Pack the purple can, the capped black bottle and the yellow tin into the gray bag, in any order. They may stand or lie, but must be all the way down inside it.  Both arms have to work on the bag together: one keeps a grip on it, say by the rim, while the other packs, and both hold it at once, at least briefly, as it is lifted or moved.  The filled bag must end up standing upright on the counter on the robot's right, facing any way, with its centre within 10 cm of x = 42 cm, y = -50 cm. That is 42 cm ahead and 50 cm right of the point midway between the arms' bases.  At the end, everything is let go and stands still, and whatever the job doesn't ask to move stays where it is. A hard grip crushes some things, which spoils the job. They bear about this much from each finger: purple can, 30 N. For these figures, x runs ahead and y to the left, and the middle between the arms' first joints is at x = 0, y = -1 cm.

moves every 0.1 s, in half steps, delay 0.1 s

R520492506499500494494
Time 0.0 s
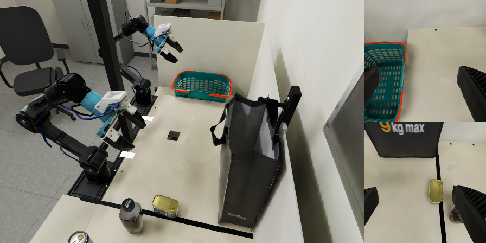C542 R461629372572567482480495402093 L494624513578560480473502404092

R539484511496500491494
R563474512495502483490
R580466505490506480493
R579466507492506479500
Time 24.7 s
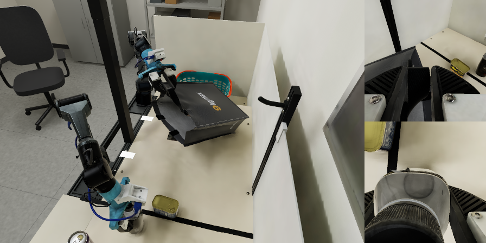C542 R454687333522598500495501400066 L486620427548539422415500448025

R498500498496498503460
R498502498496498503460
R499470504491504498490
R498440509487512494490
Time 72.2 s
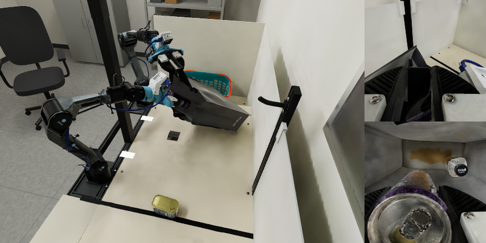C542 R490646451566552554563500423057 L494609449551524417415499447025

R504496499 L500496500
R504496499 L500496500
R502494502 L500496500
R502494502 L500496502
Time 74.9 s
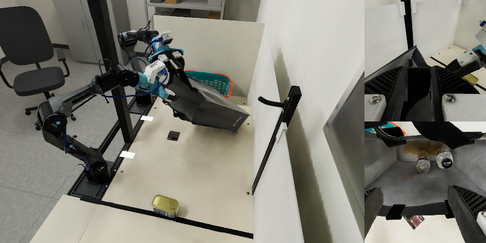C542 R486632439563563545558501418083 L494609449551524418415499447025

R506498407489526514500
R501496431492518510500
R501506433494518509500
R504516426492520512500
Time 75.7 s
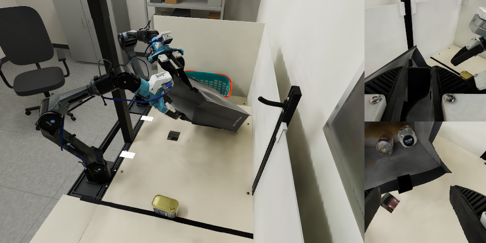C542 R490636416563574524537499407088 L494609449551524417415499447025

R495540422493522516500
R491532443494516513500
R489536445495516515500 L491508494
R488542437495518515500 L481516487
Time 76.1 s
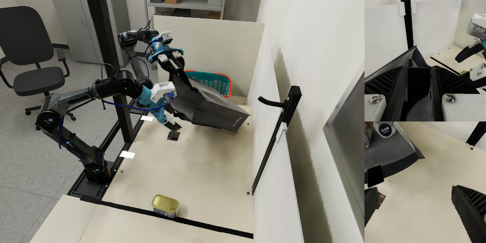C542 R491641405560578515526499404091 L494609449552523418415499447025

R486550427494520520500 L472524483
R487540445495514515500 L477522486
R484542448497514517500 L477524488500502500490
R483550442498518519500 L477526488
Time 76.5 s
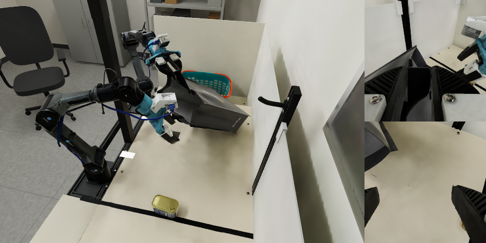C542 R490647394556582507516497401091 L491611446552523418415501447025

R481560432498522523500 L471530485
R484548450498516519500 L478522490
R482548451500516520500 L480522490
R479550445500516520500 L478524490
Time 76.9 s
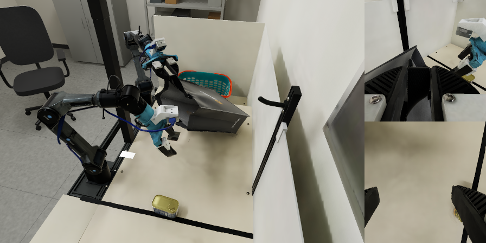C542 R489654385549587501506498400091 L488614444551523417415501447025

R473560434501520524500 L475530487501502504490
R477548454500514520500 L482524491
R475548454502516520500 L482526491
R474552448504518522500 L478532490
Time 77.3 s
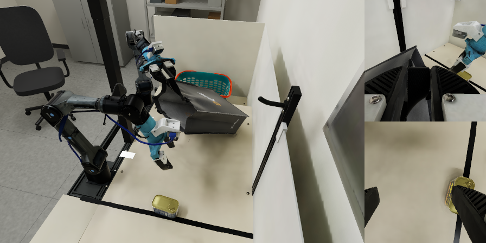C542 R487662375541591496496498400091 L484617442551523417415500448025

R470560439505522524500 L475536489
R475548456504516520500 L484532493
R475548456506516519500 L489532496
R474550450506518519500 L489536496504496501490
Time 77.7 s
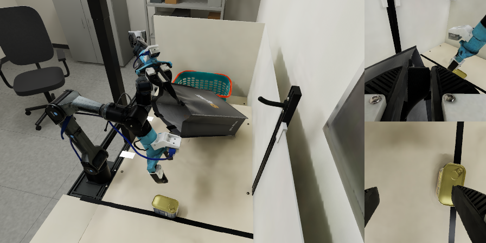C542 R484669366532594494485498401091 L480620440549521416414499449025

R471556445506520521500 L489540494506496501490
R475546458505516517500 L493536497506496501490
R481538463507512515500 L502528500506496501490
R485532466506510511500 L506524501506494501490
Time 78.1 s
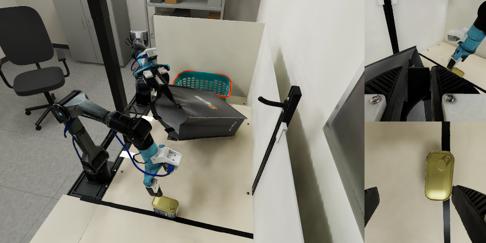C542 R480677358523597493474499403091 L478622439549521415414499450025

R486530470506510511500 L507522503506494501490
R489526476504510509500 L507522503506496501490
R492520481503508507500 L509522502506496501490
R495516485503506506500 L509522502506496501490
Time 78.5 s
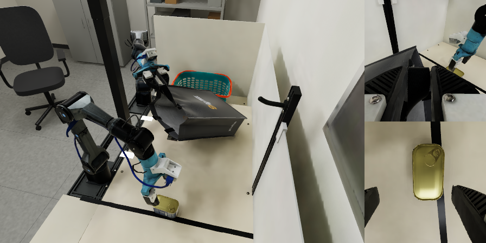C542 R479682353517598495469501405091 L478622439549521415414498450025

R495512485503506504500 L507520503506496501490
R495510485501504504500 L507522503506496501490
R495510487501504504500 L507522503506496501490
R495510487503504504500 L507522503506496501490
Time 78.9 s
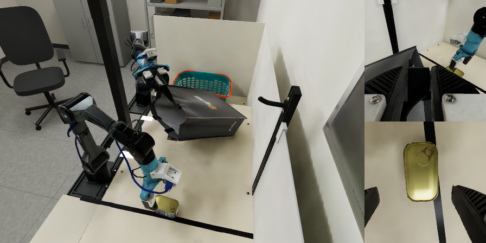C542 R478684350515599495466501406091 L478622439549521415414498450025

R496508491 L509522502506496501490
R499504494 L509522502506496501490
L507522503506496501490
L507520503506496501490
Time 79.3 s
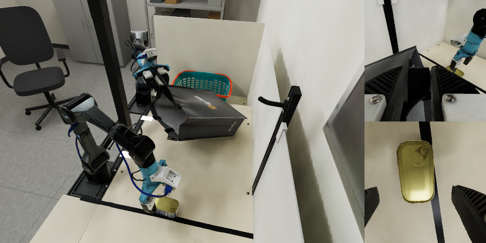C542 R477685349514599496465501406091 L478622439549521415414498450025

L507522503506496501490
L509522502508496500490
L509522502506496501490
L507520503506496501490
L507520503506496501490
L507520503506496501490
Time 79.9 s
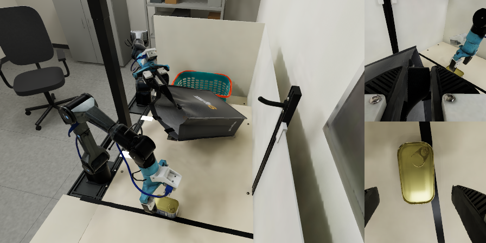C542 R478685349514599496465501406091 L478622439549521415414498450025

L509520504506496501490
L509520504506496501490
L507520503506496501490
L507520503506496501490
L507520503506496501490
L509520504506496501490
L509520504506496501490
L509520502506496501490
L507520503506496501490
L507520503506496501490
L507520503506496501490
L509520504506496501490
L509520504506496501490
L507518503506496501490
L507518503506496501490
L507518503506496501490
R504530497501496504500 L509518504506496501490
R509554496501490506500 L509518504506494501490
R509556496501490506500 L509518504506496501490
R509556496499494504500 L509518504506494501490
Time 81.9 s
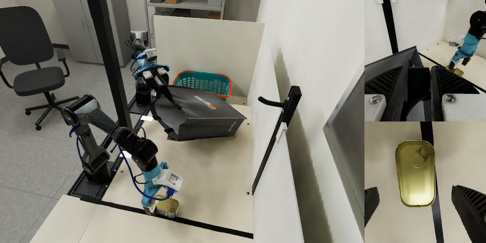C542 R478690349511599498468501405091 L477623438549522415413498450025

R510550498498496502500 L509518504506494499490
R510548498498498502500 L509518504506494501490
R508542498 L511518504506494501490
R506528499 L509518504506496501490
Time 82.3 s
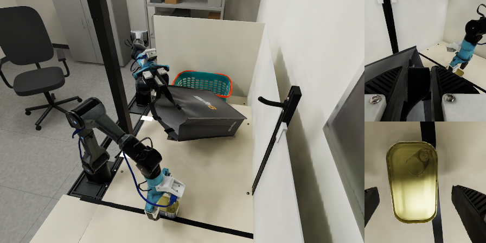C542 R479698348509600498469501405091 L477623438549522415414499450025

R506524499498498502500 L509516504506496501490
R506522501 L509516504506496501490
R506522501 L507516505504496501490
R506520499 L509514504504496501490
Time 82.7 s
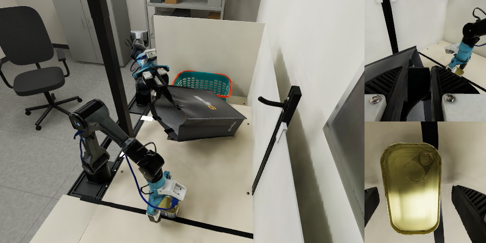C542 R480701348508600499469502405091 L477623438549522415413499450025

R506520497 L509514504504496501490
R504522499498498502500 L509514504504496499490
R502518500498498502460 L509514502504496501490
R500512500498498500460 L507514503504496501490
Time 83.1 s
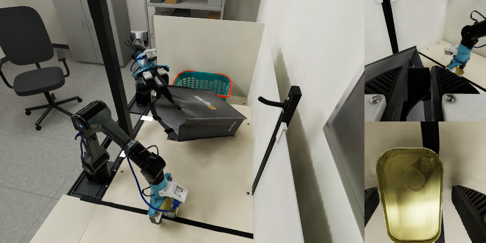C542 R480704348507600500469502405078 L477623438549522415413499450025

R502506500498498498460 L507514505504496501490
R502504500498500498460 L507514505504496501490
R500504500498498500460 L509514504504496501490
R500504500498498500460 L507514503504496501490
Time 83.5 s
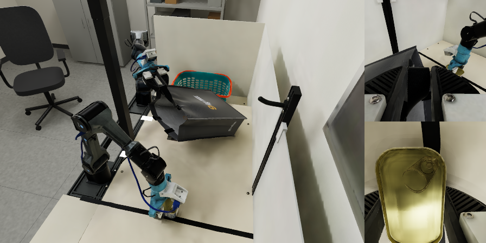C542 R480704348507600500469502405056 L477623438549522415413499450025

R500504500498498498460 L507514503504496501490
L507514505504496501490
R500504500 L509514504504496501490
R502504502 L509514504504496501490
R502504502 L507514503504496501490
R500504500 L507514505504496501490
L507514503504496501490
L509514504504496499490
L509514504504496501490
L507514503504496501490
L507514503504496499490
L507514503504496501490
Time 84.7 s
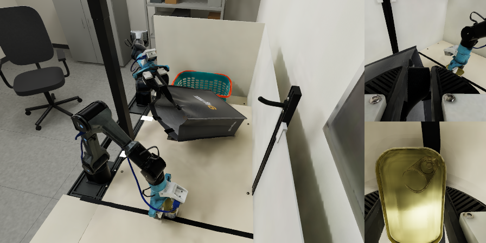C542 R480704348507600499469502405056 L477623438549522416414499450025

L509514504504496501490
L509514504504496499490
L507514505504496501490
L507514503504496501490
L507514503504496499490
L507514505504496499490
L509514504504496501490
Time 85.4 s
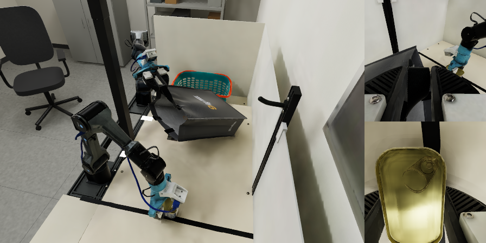C542 R480704348507600499469502405056 L478623438549522416414498449025

L509516504506496499490
L507514505506496499490
L507514503504496501490
L507514505504496501490
L509514504506496501490
L509514504506496499490
L507514505504496499490
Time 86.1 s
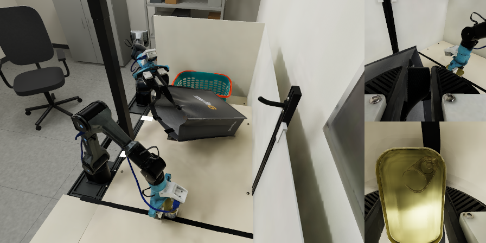C542 R480704348507600499469502405056 L477623438549522416414499450025

L507514503
L509514504504496501490
L509514504506496501490
L507514503506496499490
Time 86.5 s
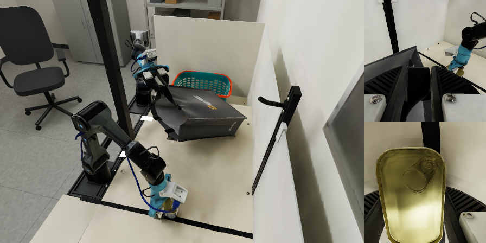C542 R480704348507600499469502405056 L477623438549522416414498450025

L507512503
L509512504
L509512504504496501490
L509512504504496501490
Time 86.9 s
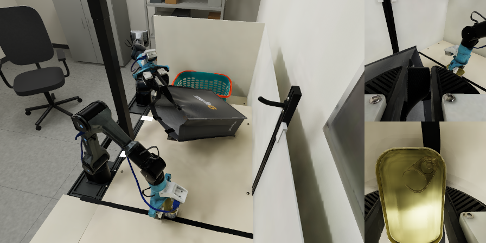C542 R480704348507600499469502405056 L478623438549522416414499450025

R506472509495498495490 L507512505
R510438520494496491490 L507512503
R522402540490490480490 L507512503
R531372555486486468490 L507512503
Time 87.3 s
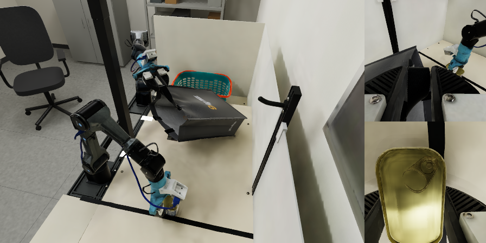C542 R481699351511599497473501404056 L477624438549522416414499450025

R536362568484482460490 L507512503
R533362577485480456490 L507512503
R524370583487478456490 L507512503
R515378587491478455490 L507512503
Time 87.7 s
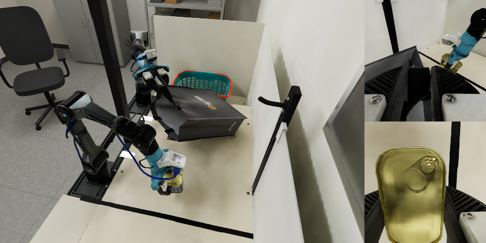C542 R487678364533594493485498401056 L477624438549522416414499450025

R507384586493478454490 L507512503
R503384587495478452490 L507510503
R498386586498476449490 L507510503
R495386587500476449490 L507508503
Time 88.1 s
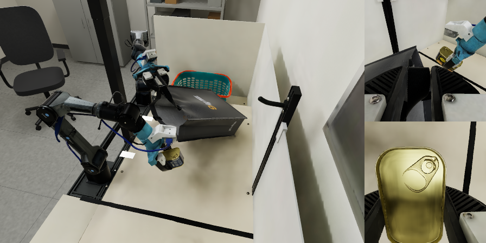C542 R486663379554584497500497400056 L477624438549523416414499450025

R490390584504474448490 L507508503
R484394587506474450490 L507508503
R480398583510474449490 L507508505
R475402582513474451490 L507508505
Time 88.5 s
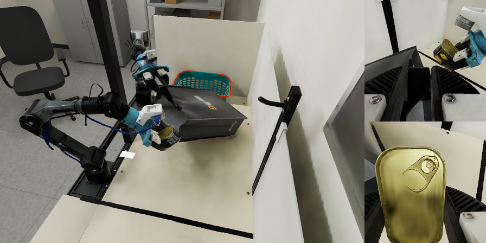C542 R482650394571570509516497401056 L477624438549523416414499450025

R474408576515474450490 L507508505
R473414572517474452490 L507508505
R483430550513482463490 L505508503
R485438550515482462490 L505508503
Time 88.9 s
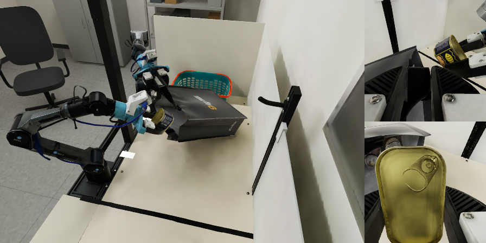C542 R477642406581554525530499405056 L478624438549523416414499450025

R485440558518478458490 L505508505
R490454565523476453490 L507508505
R497466568527476450490 L507508505
R511488555527484450490 L507508505
